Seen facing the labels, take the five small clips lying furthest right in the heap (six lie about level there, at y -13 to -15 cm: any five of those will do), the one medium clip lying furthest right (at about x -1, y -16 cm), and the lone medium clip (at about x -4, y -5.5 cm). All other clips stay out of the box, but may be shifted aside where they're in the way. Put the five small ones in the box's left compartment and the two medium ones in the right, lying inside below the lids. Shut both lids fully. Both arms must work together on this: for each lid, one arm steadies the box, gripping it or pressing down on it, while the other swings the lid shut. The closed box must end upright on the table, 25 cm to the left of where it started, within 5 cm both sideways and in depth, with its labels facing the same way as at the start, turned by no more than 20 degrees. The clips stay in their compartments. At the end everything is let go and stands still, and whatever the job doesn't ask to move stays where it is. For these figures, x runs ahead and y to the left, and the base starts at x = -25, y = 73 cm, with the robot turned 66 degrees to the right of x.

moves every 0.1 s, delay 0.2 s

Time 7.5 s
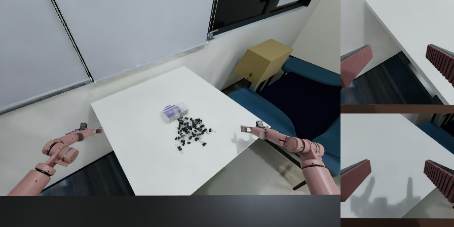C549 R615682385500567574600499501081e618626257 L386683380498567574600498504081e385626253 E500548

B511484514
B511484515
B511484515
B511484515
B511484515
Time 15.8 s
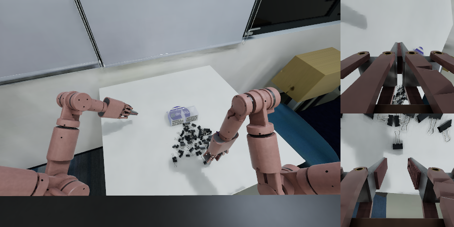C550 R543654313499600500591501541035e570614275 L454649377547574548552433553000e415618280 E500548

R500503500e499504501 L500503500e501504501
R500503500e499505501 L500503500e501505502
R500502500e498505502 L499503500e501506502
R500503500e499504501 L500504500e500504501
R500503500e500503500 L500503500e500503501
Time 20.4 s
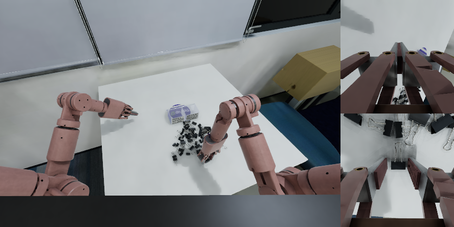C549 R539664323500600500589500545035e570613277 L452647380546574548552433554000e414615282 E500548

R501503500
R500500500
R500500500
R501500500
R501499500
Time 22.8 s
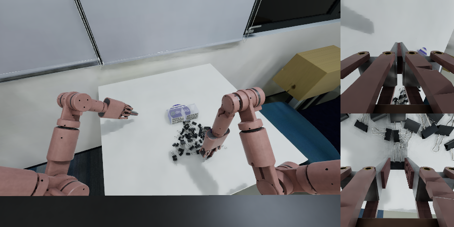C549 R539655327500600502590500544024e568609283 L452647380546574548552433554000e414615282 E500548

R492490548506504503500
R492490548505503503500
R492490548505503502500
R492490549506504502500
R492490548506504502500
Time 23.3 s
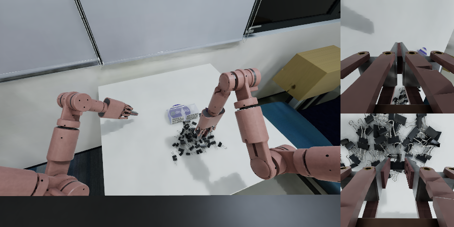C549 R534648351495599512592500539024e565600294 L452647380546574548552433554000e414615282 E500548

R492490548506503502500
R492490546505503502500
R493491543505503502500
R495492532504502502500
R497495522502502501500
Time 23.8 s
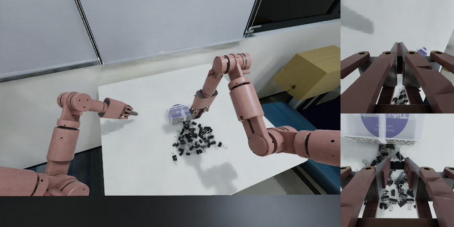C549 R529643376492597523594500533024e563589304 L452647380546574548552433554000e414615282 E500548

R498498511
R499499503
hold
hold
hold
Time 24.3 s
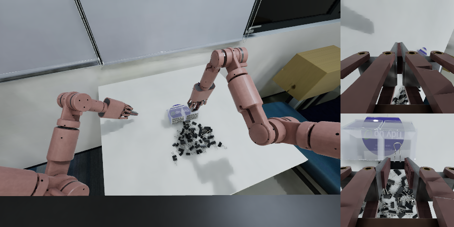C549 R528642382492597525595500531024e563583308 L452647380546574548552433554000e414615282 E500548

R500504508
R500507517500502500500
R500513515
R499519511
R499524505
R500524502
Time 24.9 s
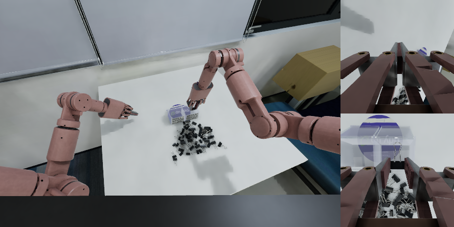C549 R528648388492597525596500530024e563580310 L452647380546574548552433554000e414615282 E500548

R500522501
R500520500
R500511500500500500514
R500504500500500500508
hold
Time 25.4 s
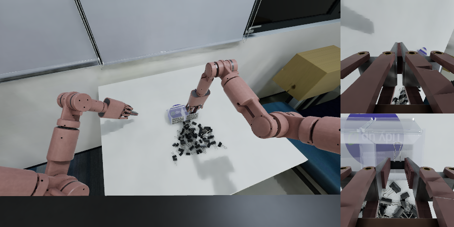C549 R527657389492597525596500530026e564581311 L452647380546574548552433554000e414615282 E500548

hold
hold
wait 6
R501490498
R501480496
R502472492
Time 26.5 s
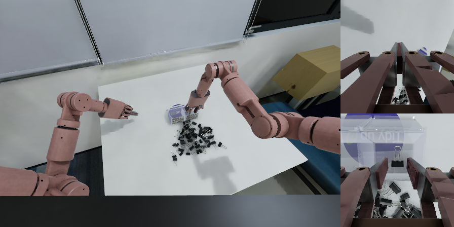C549 R528656389492596525596500529032e564581310 L452647380546574548552433554000e414615282 E500548

R503468489
R504478484498514501486
R505488480496528503486
R506495477495532503492
R508500475494533503500
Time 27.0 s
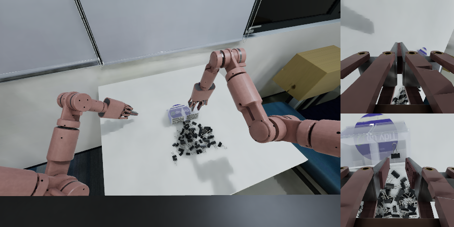C549 R531643382496597524600503508019e561583307 L452647380546574548552433554000e414615282 E500548

R509505475494533503500
R510508476494533503500
R511511476494533503500
R512512477494533503500
R512513477494533503500
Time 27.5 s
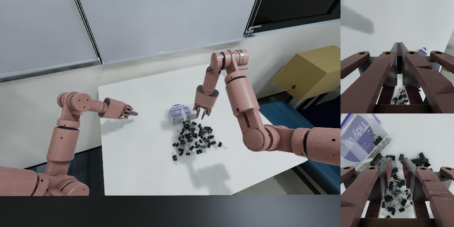C549 R537646370502599513583506445018e557585302 L452647380546574548552433554000e414615282 E500548

R512513477494533503500e503511494
R511511480494529503500e505512496
R511509484495525502500
R505505491498514501500
R501502497
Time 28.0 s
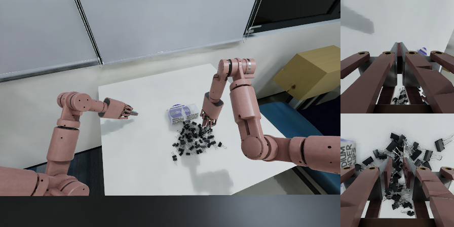C549 R543652359501600502538501408018e556589299 L452647380546574548552433554000e414615282 E500548

hold
hold
hold
R508502504500498501500
R516503507
R521504509500498500500
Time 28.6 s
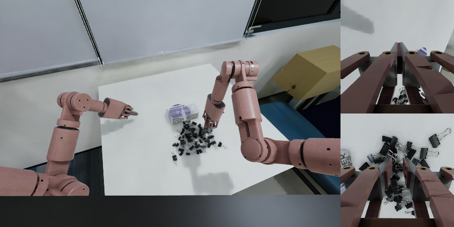C549 R544652358499600501537502407018e557590298 L452647380546574548552433554000e414615282 E500548

R521505510499497500500
R514510507
R506514503e509508500
R501511500e506507499
R502508500
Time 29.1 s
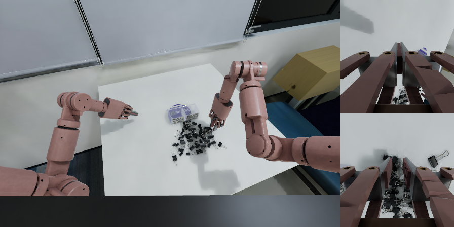C549 R552656361499600500540500408018e561592301 L452647380546574548552433554000e414615282 E500548

R500506500
R500506500
R500504500500500500482
R500501499500500500482
R500500500500500500492
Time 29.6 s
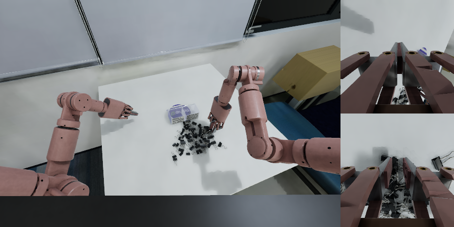C549 R552659361499600500540500408009e563594301 L452647380546574548552433554000e414615282 E500548

R500500500500500500494
R500500500500500500494
R500501500500500500494
hold
hold
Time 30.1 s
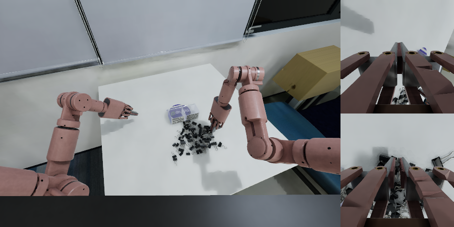C549 R552660361499600500540500408007e563593301 L452647380546574548552433554000e414615282 E500548

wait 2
R504494501
R508488503
R502479504501497499494
R494473503502495499494
R479480507506482498494
R467489511509470497494
R461493511509468496494
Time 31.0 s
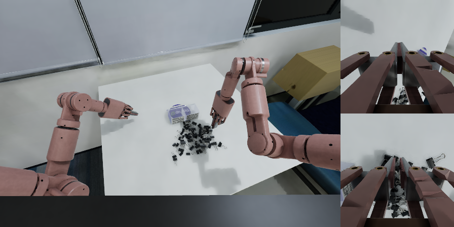C549 R551650363501600504552503414007e562591302 L452647380546574548552433554000e414615282 E500548

R461493511509468495494
R461493511509467495494
R461493511509467496494
R461493511509468496494
R461493511510468496494
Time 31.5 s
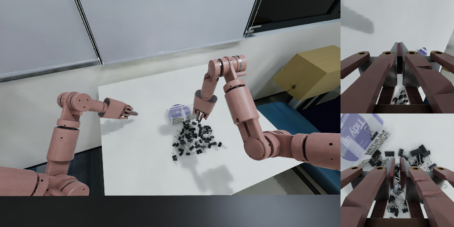C549 R530646370501597522592508462007e559590300 L452647380546574548552433554000e414615282 E500548

R461493510510467496494e504499504
R462494510509468496494e505496507
R472496510507475496494
R478496507505482497494
R489498503503491499494
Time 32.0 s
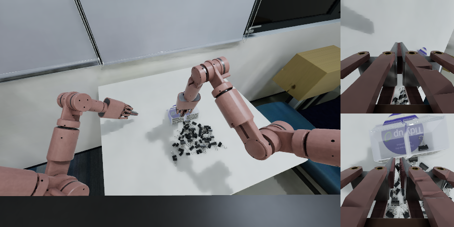C549 R509642375490593536598502520007e559589301 L452647380546574548552433554000e414615282 E500548

R498500500
hold
hold
hold
R497500508
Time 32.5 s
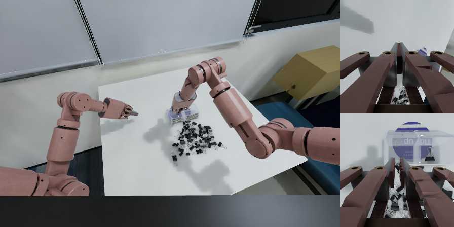C549 R506641376488592538596501528007e558586302 L452647380546574548552433554000e414615282 E500548

R495500516499499499494
R494503521
R493508523500499499494
R496514516
R498517509
R499521504
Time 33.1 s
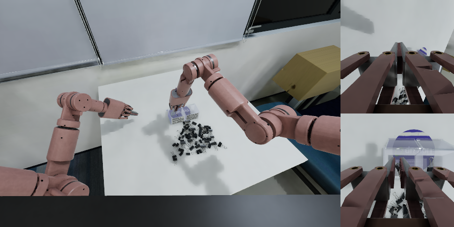C549 R503645386488592537595500530007e556577306 L452647380546574548552433554000e414615282 E500548

R500522501
R500519500
R500517500
R500510500500500500514
R500503500500500500514
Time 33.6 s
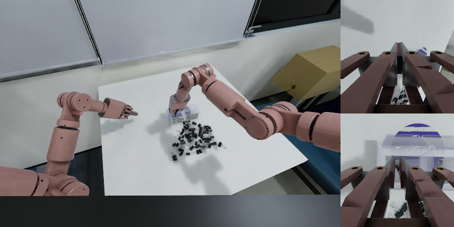C549 R502656387489592537595500530007e556575307 L452647380546574548552433554000e414615282 E500548

R500500501500500500512
hold
hold
hold
hold
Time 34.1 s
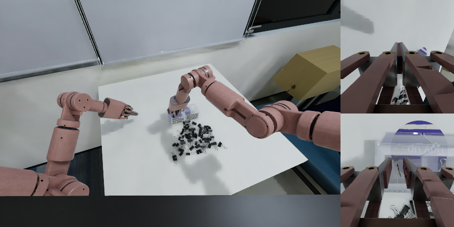C549 R502657387489592537595500530020e556575307 L452647380546574548552433554000e414615282 E500548

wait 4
R501490498
R502481496
R502471490500501500500
R504465484499501500500
R513477472494507500513
R521492461489514500513
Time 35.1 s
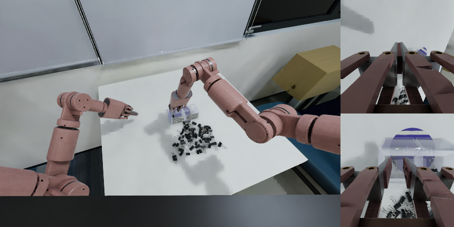C549 R505644383489592537596500529020e557579306 L452647380546574548552433554000e414615282 E500548

R533505468488515500508
R544513479489514500500
R549516483489514500500
R548516484488514500500
R547515485489514499500
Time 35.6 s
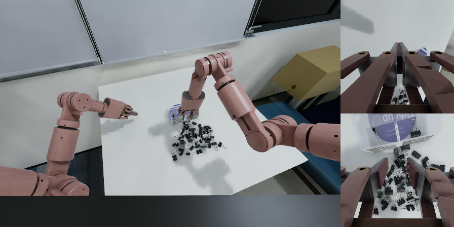C549 R523646368497598518600503503031e562587305 L452647380546574548552433554000e414615282 E500548

R545514486490513499500
R534511489492510500500
R524507493494507500500
R511504496497503500500
R503502499
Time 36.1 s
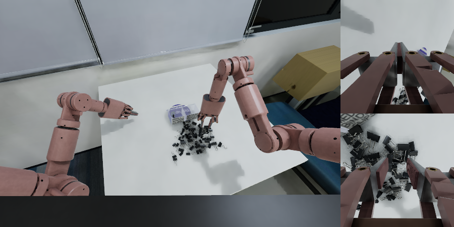C549 R543652361499600501598501483031e570592306 L452647380546574548552433554000e414615282 E500548

hold
hold
hold
R500504509503500496500
R501509518506501491500
R501512518506501490500
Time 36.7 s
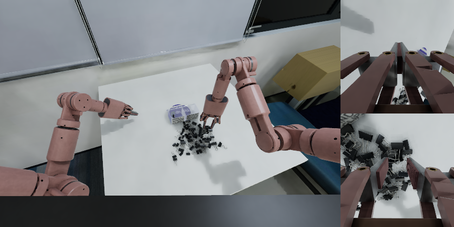C549 R545654362502600502598498481031e570592307 L452647380546574548552433554000e414615282 E500548

R501513517506500491500
R502513511503500495500
R501513504
R501508501
R501502500
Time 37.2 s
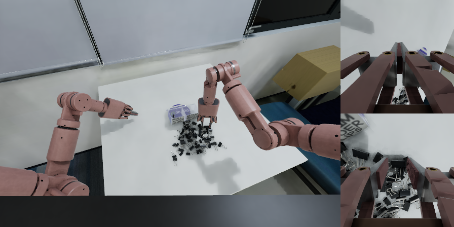C549 R545660369514599509597488480031e567589307 L452647380546574548552433554000e414615282 E500548

hold
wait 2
R500502500
R500502500
R500500500
hold
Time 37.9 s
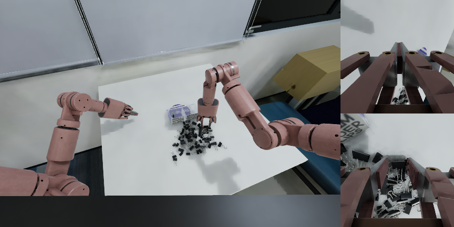C549 R545661370514599510597488480031e567589307 L452647380546574548552433554000e414615282 E500548

hold
R500499500
R500498500
hold
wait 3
R502500502
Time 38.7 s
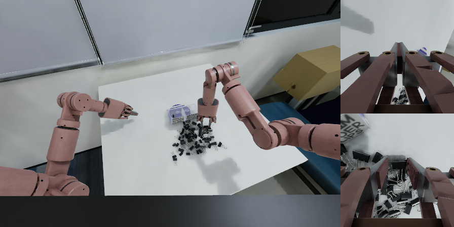C549 R545660370514599510597488480031e567589307 L452647380546574548552433554000e414615282 E500548

R503499505
R502499504
hold
hold
hold
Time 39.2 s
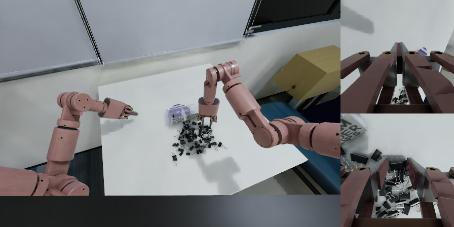C549 R546660370514599509597488480031e567588308 L452647380546574548552433554000e414615282 E500548

R500501501
R500502502
R499502502
R500502501
R500502501
R500502501
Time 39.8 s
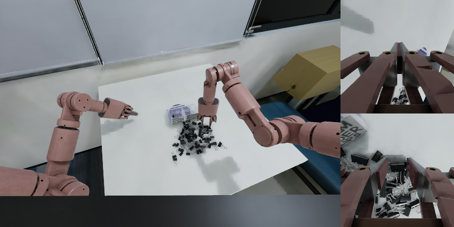C549 R546661371514599509597488480031e567587309 L452647380546574548552433554000e414615282 E500548

R501503500
R500503500
R500503501
R500502501
hold
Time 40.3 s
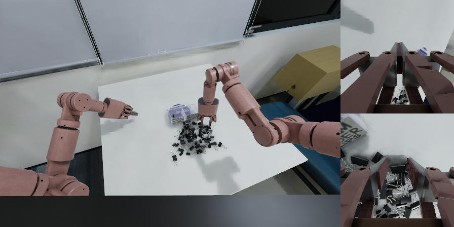C549 R546662371514599509597488480031e567587309 L452647380546574548552433554000e414615282 E500548

hold
hold
hold
R500501500500499500486
R500501500500500500486
R501500500500500500491
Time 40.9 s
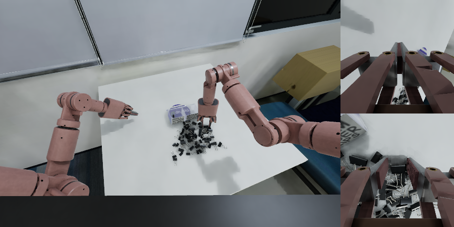C549 R546662371514599509597488480027e567587309 L452647380546574548552433554000e414615282 E500548

R500500500500500500494
R500501500501500500494
R500501499500500500494
R500501500500500500504
hold
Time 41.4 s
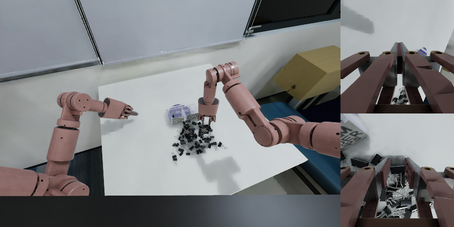C549 R546662372514599510597488480025e567587309 L452647380546574548552433554000e414615282 E500548

hold
hold
hold
R501499505
R502499510
R503496513
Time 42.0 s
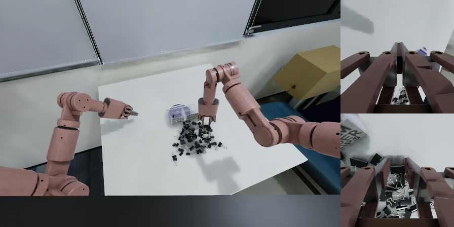C549 R546662372514599510597488480025e568586310 L452647380546574548552433554000e414615282 E500548

R503493514
R510492514498500503500
R517492513496500505500
R525496512495500507500
R528499510494500510500
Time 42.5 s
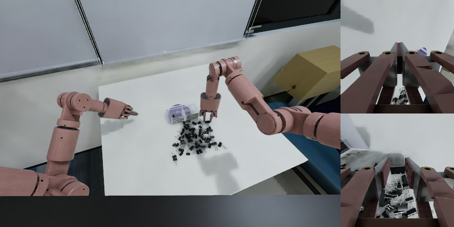C549 R551659379510599507598491481025e571580315 L452647380546574548552433554000e414615282 E500548

R522504507496501507500
R513506504498500503500
R505508501
R502509501
R500506500500500500514
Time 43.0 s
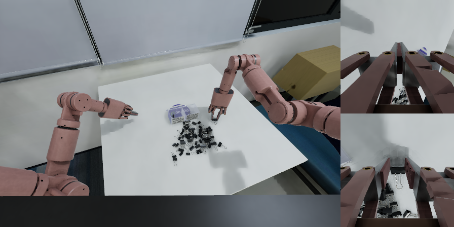C548 R560661382500600500598500482025e579578320 L452647380546574548552433554000e414615282 E500548

R500502500500500500507
hold
hold
hold
hold
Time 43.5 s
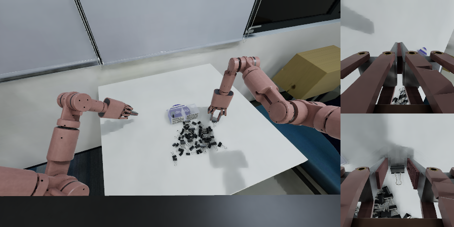C548 R559663382500600500598500482032e579578320 L452647380546574548552433554000e414615282 E500548

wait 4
R500491499
R499483499
R496484497500508500500
R493486494500516500500
R489491491500523500495
R488495490500530500495
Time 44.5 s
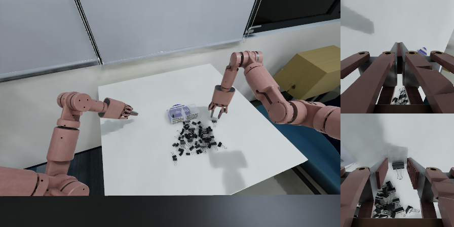C549 R558655382500600501595500470032e577579319 L452647380546574548552433554000e414615282 E500548

R487498488500532501500
R486499487500531501500
R485499486500531500500
R485499486500531500500
R485499486500531500500
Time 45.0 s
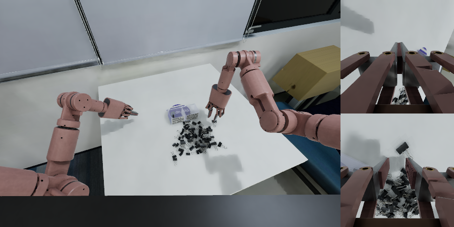C549 R552653375500600501561501421028e570582314 L452647380546574548552433554000e414615282 E500548

R485499487500532500500
R484499487500532501500
R485499486500531501500
R486499487500529500500
R486499488500527500500
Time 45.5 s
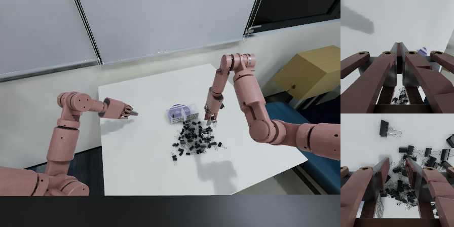C549 R545653368500600502503502400028e562584308 L452647380546574548552433554000e414615282 E500548

R492499493500514500500
R498500498
hold
hold
R508503499499498501500
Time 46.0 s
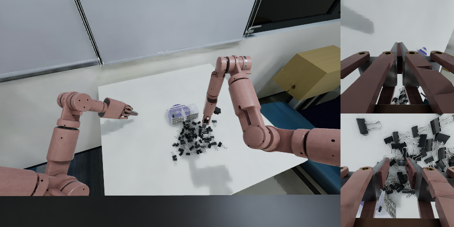C549 R541652365500600501479501402028e558585304 L452647380546574548552433554000e414615282 E500548

R517506498499497500500
R520510498500497500500
R519512498500496500500
R512514499
R505514500
R501508499
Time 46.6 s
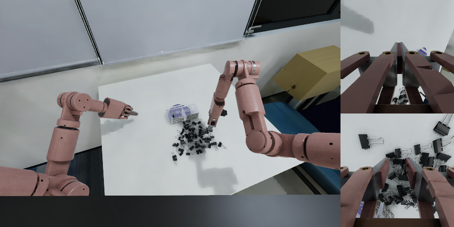C549 R549657364499600500485500401028e561590303 L452647380546574548552433554000e414615282 E500548

R501503499
R500501500
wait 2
R500501501
R499502501
R499502501
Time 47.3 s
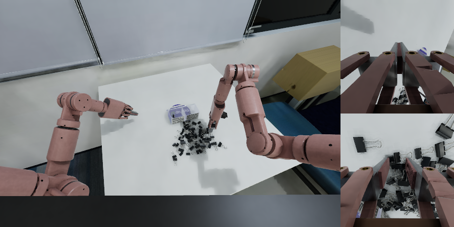C549 R550660364500600500485500401028e562591303 L452647380546574548552433554000e414615282 E500548

R499502501501501500500
hold
R500502500
R500503500
R500502500
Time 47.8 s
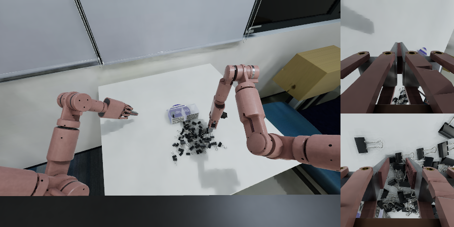C549 R550660364500600501484501401028e562591302 L452647380546574548552433554000e414615282 E500548

R500502501
R500503501
R500502500
R500502500
R500503500
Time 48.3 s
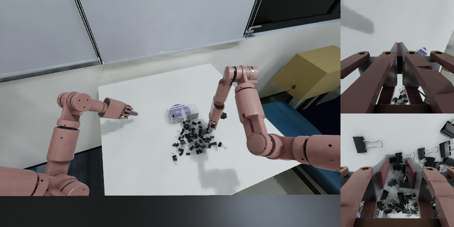C549 R550661365500600501485501401028e562591302 L452647380546574548552433554000e414615282 E500548

R500502500
R500502500
R500503500
R500503500
R500500500
